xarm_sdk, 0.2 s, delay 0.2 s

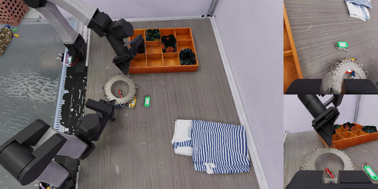R 192 0 61, 41 90 -14, 91 -42 -2, 1. L 248 143 74, 43 -53 -74, -34 -85 41, 5. Camera 291 -361 832, 3 45 -89, 100 -7 0
right.set_servo_cartesian([192.4, 0.1, 60.6, -172.6, -81.8, 57.9])
right.set_gripper_position(16)
left.set_servo_cartesian([247.7, 142.7, 74.5, 150.8, -32.6, -5.0])
left.set_gripper_position(53)

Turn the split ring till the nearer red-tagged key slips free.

right.set_servo_cartesian([195.2, 4.6, 74.1, -176.7, -84.6, 61.9])
right.set_gripper_position(0)
left.set_servo_cartesian([246.4, 145.8, 69.6, 152.9, -32.1, -6.3])
left.set_gripper_position(0)
